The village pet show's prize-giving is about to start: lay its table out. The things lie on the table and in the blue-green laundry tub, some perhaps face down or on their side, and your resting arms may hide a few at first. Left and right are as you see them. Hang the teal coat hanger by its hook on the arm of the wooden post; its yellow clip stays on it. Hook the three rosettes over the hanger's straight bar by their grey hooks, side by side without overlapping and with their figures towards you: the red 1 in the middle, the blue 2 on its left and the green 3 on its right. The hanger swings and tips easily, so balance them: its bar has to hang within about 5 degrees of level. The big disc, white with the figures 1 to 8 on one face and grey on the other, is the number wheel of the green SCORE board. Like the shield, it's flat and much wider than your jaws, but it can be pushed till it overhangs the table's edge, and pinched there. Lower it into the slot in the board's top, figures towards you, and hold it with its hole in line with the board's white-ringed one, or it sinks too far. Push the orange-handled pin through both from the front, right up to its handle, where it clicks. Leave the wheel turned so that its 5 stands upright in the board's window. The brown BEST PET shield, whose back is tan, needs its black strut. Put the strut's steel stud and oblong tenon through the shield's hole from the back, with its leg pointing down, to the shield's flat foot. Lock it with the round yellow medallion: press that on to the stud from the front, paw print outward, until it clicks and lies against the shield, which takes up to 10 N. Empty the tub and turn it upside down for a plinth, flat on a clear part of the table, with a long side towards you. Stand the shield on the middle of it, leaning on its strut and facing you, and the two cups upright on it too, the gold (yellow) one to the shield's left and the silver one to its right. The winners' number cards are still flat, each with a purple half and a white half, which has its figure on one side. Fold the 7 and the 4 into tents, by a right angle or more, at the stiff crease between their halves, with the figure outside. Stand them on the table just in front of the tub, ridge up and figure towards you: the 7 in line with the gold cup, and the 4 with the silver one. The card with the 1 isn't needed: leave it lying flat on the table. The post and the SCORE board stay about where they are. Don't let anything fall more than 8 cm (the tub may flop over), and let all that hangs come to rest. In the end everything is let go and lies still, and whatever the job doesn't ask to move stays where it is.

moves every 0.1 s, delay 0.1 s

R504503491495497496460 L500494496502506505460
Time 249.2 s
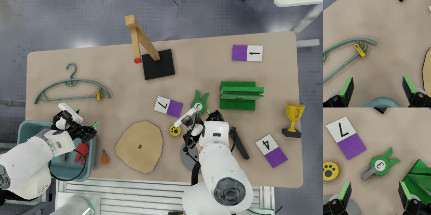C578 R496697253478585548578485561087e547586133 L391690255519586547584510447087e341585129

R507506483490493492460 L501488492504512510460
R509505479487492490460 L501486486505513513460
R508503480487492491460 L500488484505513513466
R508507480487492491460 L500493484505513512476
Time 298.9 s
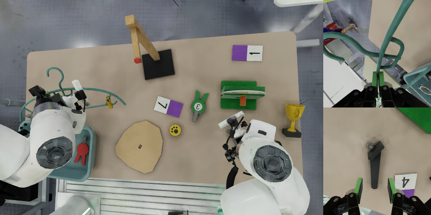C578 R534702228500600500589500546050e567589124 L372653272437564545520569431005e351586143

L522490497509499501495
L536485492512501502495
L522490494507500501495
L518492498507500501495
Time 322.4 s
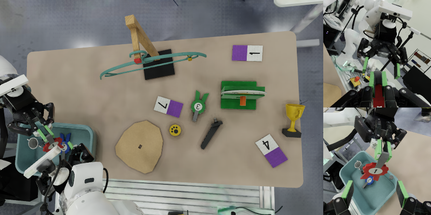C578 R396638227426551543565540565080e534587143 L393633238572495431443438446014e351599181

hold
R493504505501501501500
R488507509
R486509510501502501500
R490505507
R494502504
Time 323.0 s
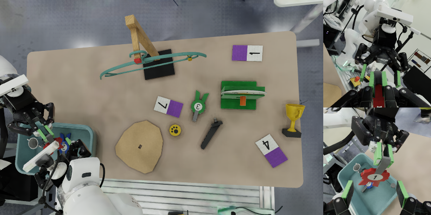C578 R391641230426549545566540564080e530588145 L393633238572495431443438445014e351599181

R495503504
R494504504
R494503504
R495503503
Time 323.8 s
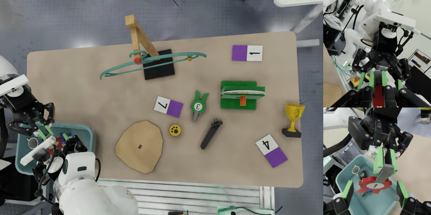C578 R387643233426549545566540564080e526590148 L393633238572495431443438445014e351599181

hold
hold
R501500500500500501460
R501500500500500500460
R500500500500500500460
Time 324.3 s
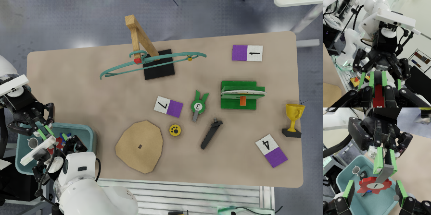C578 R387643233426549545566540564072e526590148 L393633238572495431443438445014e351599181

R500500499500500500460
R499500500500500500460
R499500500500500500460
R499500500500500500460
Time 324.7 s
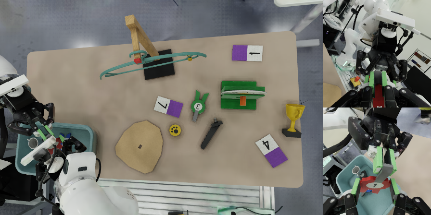C578 R388643233426549545566540564058e526590148 L393633238572495431443438446014e351599181

hold
hold
hold
hold
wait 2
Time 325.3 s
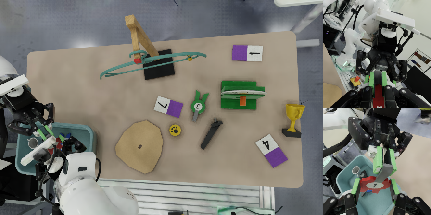C578 R387643233426549545566540564058e526590148 L393633238572495431443438445014e351599181

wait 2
L500500500500500500540
L500500500500500500540
L500500500500500500540
R502500501 L499499500500500500540
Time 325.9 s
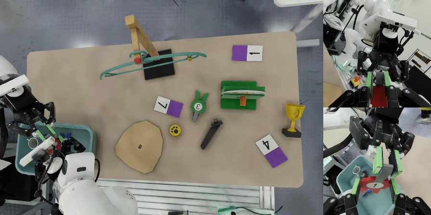C578 R387643233426549545565540564058e525590148 L394633238572495431444438445027e351599181

R503500501 L498499500500500500540
L499499500500500500539
L500500500499500500531
L500500500499500500522
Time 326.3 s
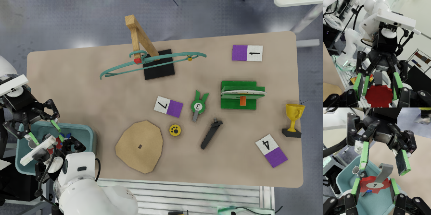C578 R387643233426549545566540564058e525590148 L393633238572495431444438445061e351599181

L500500500500500500514
L500499501500500500505
hold
hold
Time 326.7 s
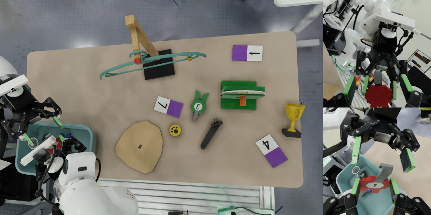C578 R387643233426549545566540564058e526590148 L393633238572495431444438446080e351599182

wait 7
L491501509
L482502517
R509491508502502498490 L479502520
R518482515503504496490 L484501516
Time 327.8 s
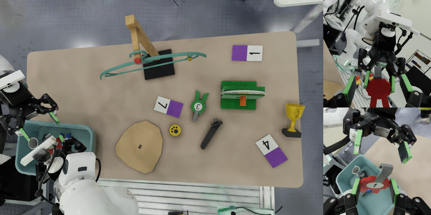C578 R388643233426549546566540564058e526590148 L389633242573494432444438445080e350602185

R525476521503507495490 L489500513
R514485511502504497490 L492500508
R513494512502503497490 L493505501500500505500
R520498518503504496490 L496509495500500510500
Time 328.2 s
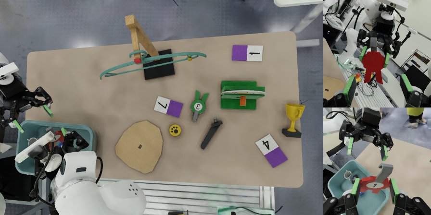C578 R395635239432551552572534561058e531588147 L384634247572494431444438446080e349606191

R529492526504506495490 L495512494500500513500
R519493515503504497490 L496507495500500508500
R516499513502503497490 L497509496500499508500
R521502518502504496490 L496511495500499511500
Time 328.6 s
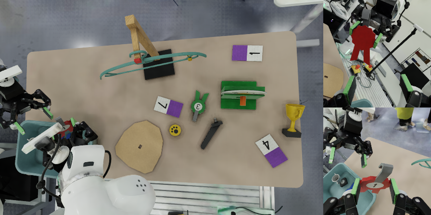C578 R404633247437552558577527558058e535588146 L382637245572504431453430447080e349604189

R530500526503506495490 L494512493500499513500
R519498515503504497490 L496507494500499508500
R516503513502503497490 L497509495500499508500
R521507518503504496490 L496511495500498510500
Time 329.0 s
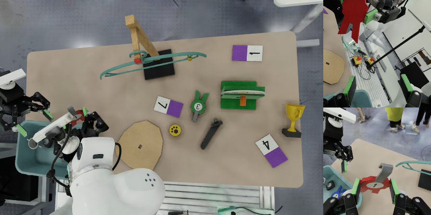C578 R413633255444553564582520554058e537587146 L380641244572514432465423447080e349602186

R530507525504506495490 L494512494500498513500
R518503515503504497490 L496507494500498508500
R516506513502503497490 L496509495500499508500
R520509517502504496490 L495512495500498510500
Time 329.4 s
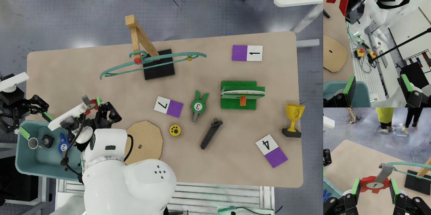C578 R422636262451553569585514550058e538587146 L378645242571523433476419447080e349599182

R529512524503506495490 L494513494500497512500
R517508515502503497490 L496506494500498508500
R513511513502503497490 L496508495500498508500
R518515517503504496490 L495512495500497510500
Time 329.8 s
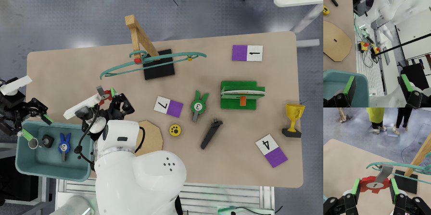C578 R431640269459554573589507545058e538588148 L376649240569532435491415448080e349597178

R526519523504506495490 L494513494501496512500
R515511515502503497490 L495507494501497507500
R511512512502503497490 L495508495501498508500
R514518515502504496490 L495512495499497510500
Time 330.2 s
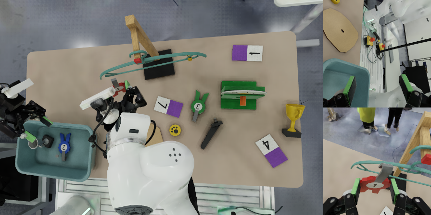C578 R439646276466554577592500540058e538588150 L374653239567542438505415448080e348594173

R521525520503506495490 L494513493500496512500
R512515514502503497490 L496507494501497507500
R510515511503503497490 L495508495501497507500
R512522512503504496490 L495512495500496510500
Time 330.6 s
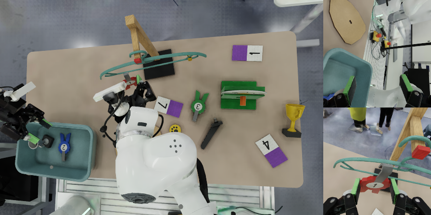C578 R446654282474553580594494534058e536589153 L372657237564550441518416449080e346592168

R517532516503506495490 L494514494501495512500
R509519511502503497490 L496507494501497507500
R507517509503503497490 L495507495501496507500
R509524508503504496490 L493512495500495509500
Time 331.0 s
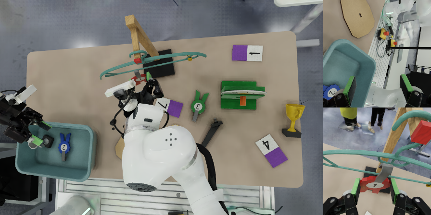C578 R451663286482552583595487528058e533590157 L370660236560558445532419450080e343589162

R511537511502506494490 L494514493502495511500
R504523507501503497490 L496508494501497507500
R502519506502503497490 L496508496501496507500
R505525505503504496490 L494512496501495509500
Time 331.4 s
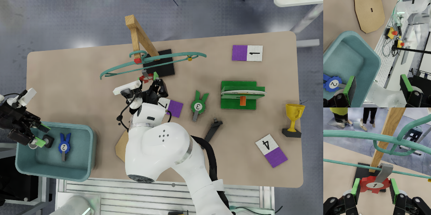C578 R455674289490551585595481522058e529593160 L367664234556565449545424453080e340588156

R506539506503506494490 L493514493502494511500
R500524504502503497490 L496507493501496507500
R499504503 L494511494502494509500
R501495502 L491518494502491513500
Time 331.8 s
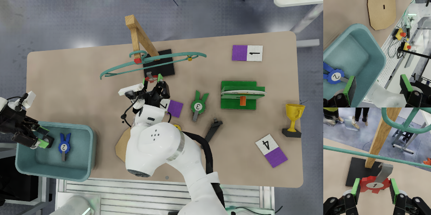C578 R456685291498549587595475516058e524595164 L365668233551573454558431457080e336587150

L490520490504489515500
R499502500 L489519489504488515500
L489520491504488515500
L491521491504489514500
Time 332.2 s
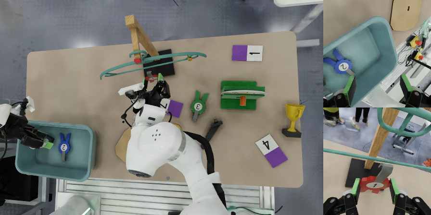C578 R457684291498549587595475517058e525595163 L361676230541584464578447466080e331586140

L490520491504488514500
L489519491505487514500
L490519491506487513500
L489520491506487512500
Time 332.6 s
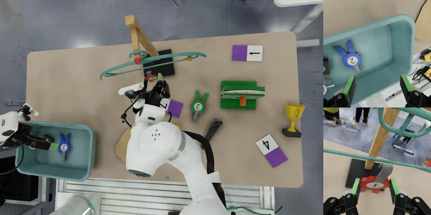C578 R456684291498549587595475517058e525595164 L357682227530592474591464478080e328587131

L489519491507487512500
L490519492507487512500
L490519491508487512500
L489520491508487511500
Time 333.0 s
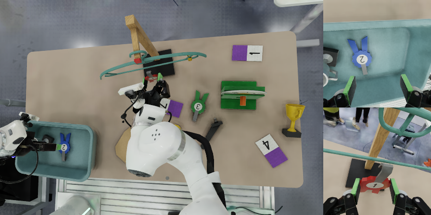C578 R456684291498549587595475517058e525595164 L352691224516598488599484498080e327589119

L494512495505492506500
L495510495505493505500
L494509497505492506500
L493512494506492507500
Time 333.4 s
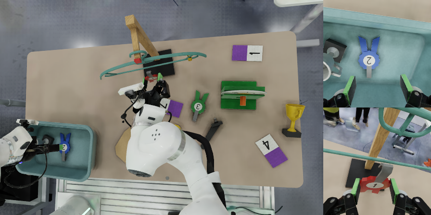C578 R456684291498549587595475517058e525595164 L350695222508600495599492510080e329590113

L496507495504496503500
L496505498503497503500
L497506498503496503500
L497508497504496504500
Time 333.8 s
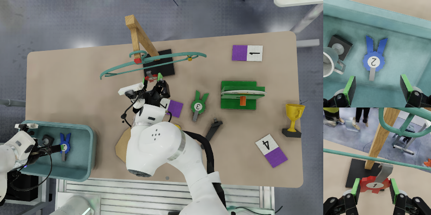C578 R456684291498549587595475517058e525595164 L348698221502600501598498519080e330591109

L497507497504496503500
L496506497504496503500
L497506497503496503500
L498503498502498502500
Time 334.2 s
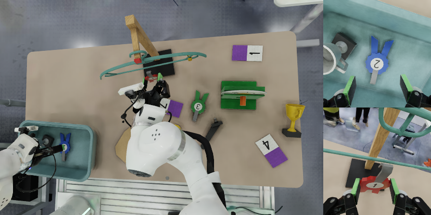C578 R456684291498549587595475517058e525595164 L346701220497600506597501526080e332592106

L500501499
hold
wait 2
R501499508 L500515500
R501497514500501499490 L500526501
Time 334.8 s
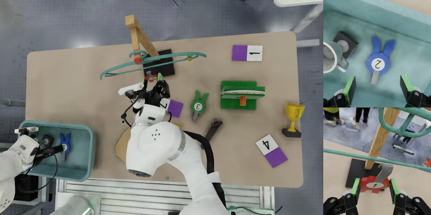C578 R456684291498549587595475517058e524595164 L346702219495600507596503528080e333592106

R501498514 L500527501
R499500509 L499520503
R499500507 L499514502501500500500
R499499509 L499516501
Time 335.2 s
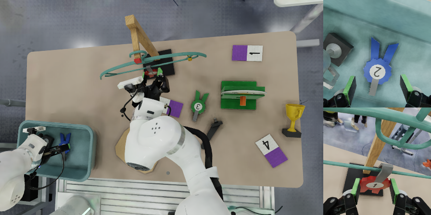C578 R456684296499549587595474516058e523596166 L346711219495600507596503528080e334590112

R499500506 L500511501
R499505502 L500507501
R500508500 L499506501
R500508501 L499507501
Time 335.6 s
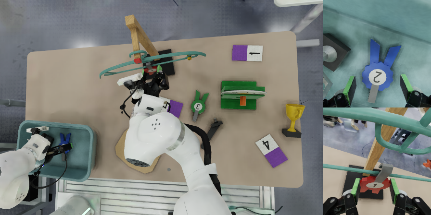C578 R456685298499549587595474516058e522597168 L346716219495600508596502528080e335588115

R500506501 L499504501
R500505500
R501507499
R501507499
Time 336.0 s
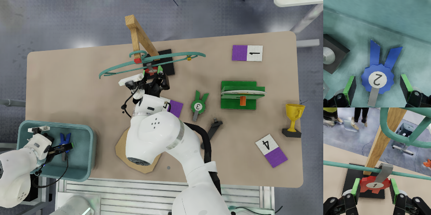C578 R456687298499549587595474516058e521598169 L346717220495600508596502528080e336588117

R501503499
hold
hold
hold
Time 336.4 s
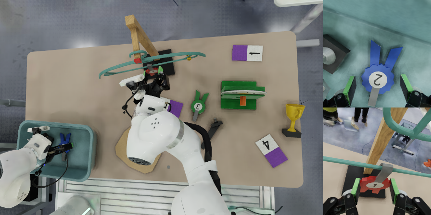C578 R456689298499549587595474516058e521599169 L346717220495600508596502528080e335588117

R501500499500500500523 L501500500500501500460
R501500499500500500523 L501500500500501500460
R501500500500500500523 L501500500500500500460
R500500500500500500516 L500500500500500500460
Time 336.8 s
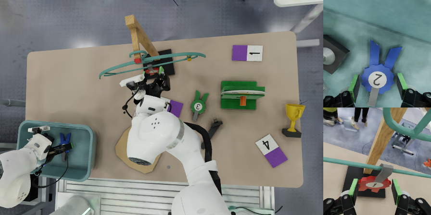C578 R456689298499549587595474516069e521599169 L346717220495600508596502527064e335588117

R500500500500500500506 L500500500500500500460
L500501499500500500460
L500501499500500500460
L500501500500500500460
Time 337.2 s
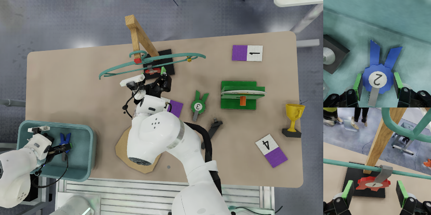C578 R456689298499549587595474516080e521598169 L346717220495600508596502527057e335588117

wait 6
R500494489
R500487478
R501483470 L500491500
R502484471 L500481500
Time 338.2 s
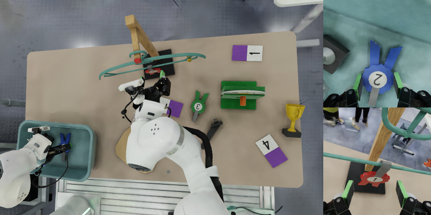C578 R456686294498549587595474516080e523597166 L346717220495600508596502527057e335588117

R513500477495502502500 L500474500
R524510480489503505500 L501476499
R528514485488503505500 L501484500
R525510486489503504500 L505476503
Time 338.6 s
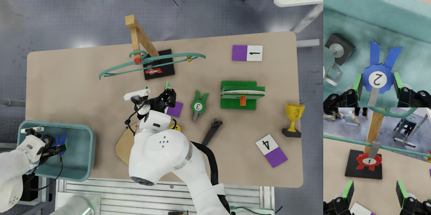C578 R462686283499556583597480515080e530592159 L346709219495600508596503527057e334591109

R522512484489504504500 L507467505
R523514482488504505500 L510460505
R517507490493502503500 L506475503
R518508488492502503500 L507481504501505500490
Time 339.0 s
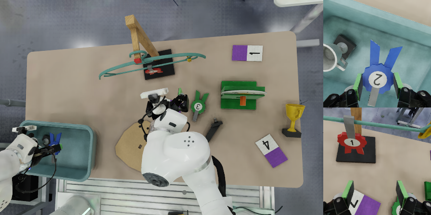C578 R472690278499568574598488513080e535590156 L348697221495600508596502527057e332593104

R521512484489504504500 L509481506503511501490
R527512482488504505500 L510476507504511501490
R526510483489504504500 L508479505503511502490
R525513482488505504500 L508484505503513502490
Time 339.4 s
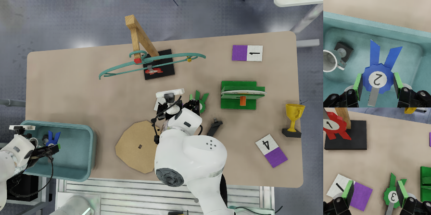C578 R481694272499577564599494509080e539588152 L351689224495599513599503514057e330594102

R524513483488505504500 L508485505503512502490
R525510483488505504500 L508484506504511503490
R526512482487505503500 L508484506504512503490
R523512483488504503500 L510486506503512503490
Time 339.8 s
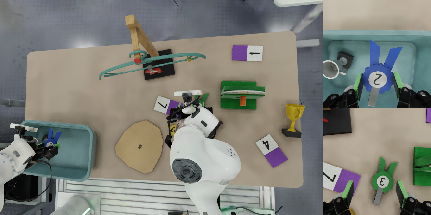C578 R490699266499585552600500502080e543587149 L354684226495598518600506498057e328595101

R511505491494502502500 L511485508504514503490
R502501497 L513482510505516504490
L516480511505517505490
L516482511505517506490
